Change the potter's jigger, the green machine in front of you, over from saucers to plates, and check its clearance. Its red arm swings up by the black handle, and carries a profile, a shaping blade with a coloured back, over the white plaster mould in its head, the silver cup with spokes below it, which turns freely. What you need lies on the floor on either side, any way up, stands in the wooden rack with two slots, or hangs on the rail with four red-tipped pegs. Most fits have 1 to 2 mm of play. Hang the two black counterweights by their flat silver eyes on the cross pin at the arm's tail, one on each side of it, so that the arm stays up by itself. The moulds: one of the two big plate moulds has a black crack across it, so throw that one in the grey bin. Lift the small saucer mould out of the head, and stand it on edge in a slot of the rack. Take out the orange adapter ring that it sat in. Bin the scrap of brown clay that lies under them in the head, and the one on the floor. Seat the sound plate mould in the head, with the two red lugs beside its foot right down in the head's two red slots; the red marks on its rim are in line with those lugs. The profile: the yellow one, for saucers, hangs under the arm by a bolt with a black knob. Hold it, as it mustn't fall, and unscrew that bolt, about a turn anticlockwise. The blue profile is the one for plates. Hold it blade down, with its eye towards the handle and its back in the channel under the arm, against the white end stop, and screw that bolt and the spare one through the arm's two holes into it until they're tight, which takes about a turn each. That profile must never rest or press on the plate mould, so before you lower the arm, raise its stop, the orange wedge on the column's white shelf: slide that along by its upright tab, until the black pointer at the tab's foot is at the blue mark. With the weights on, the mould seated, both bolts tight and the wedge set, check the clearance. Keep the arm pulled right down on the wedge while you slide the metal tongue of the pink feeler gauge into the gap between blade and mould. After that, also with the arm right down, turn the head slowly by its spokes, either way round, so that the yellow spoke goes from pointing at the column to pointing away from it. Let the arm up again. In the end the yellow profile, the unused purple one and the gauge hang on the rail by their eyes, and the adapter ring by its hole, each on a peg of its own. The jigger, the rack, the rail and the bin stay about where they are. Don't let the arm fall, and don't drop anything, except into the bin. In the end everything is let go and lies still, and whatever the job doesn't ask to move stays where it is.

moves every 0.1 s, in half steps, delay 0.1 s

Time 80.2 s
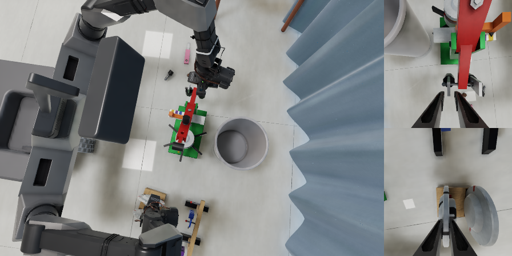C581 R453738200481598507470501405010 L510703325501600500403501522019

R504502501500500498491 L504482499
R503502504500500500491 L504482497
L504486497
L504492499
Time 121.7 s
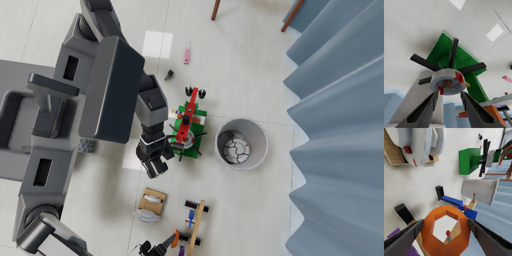C581 R479729167562562548530425559074 L483718269555579528455499590039

L504500501
L504500501
L504500501
L504500501
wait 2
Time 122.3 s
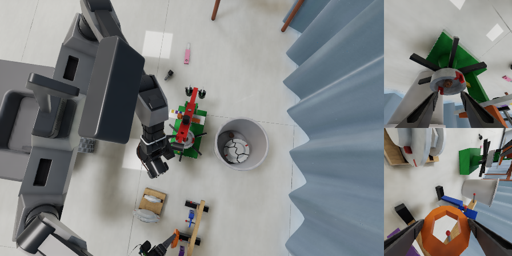C581 R479729167562562548530425559074 L483718270555578529456498590039

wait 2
R506500499
R512500500502500500490
R516500498
R514502498
R517502495
R521502495
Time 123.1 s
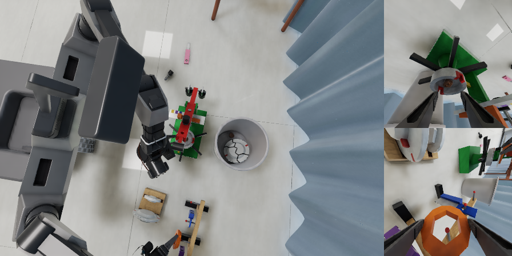C581 R482729166562562548530424558074 L483718270555578529455498590039

R524500496
R524500496
R524500496
R523500494
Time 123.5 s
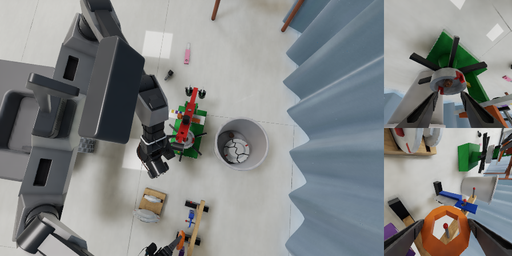C581 R486728165562561549529424558074 L483718270555578529455498590039

R521508495
R517514495
R508514501
R500518502
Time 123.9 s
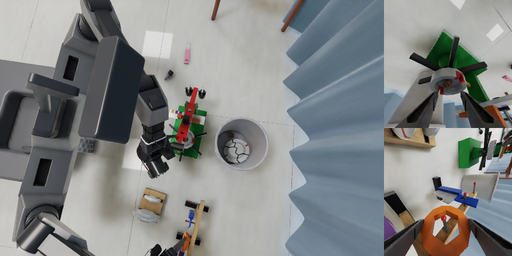C581 R490728164563561549528424559074 L483718270555578529455498590039

R496524503
R496526503
R494526503
R494520503
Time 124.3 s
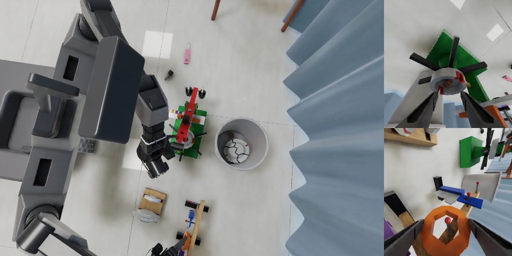C581 R491731164563561549528424558074 L483718270555578529455498590039

R494514503
R496508503
R496508501
R496508501
R496506501
R496506501
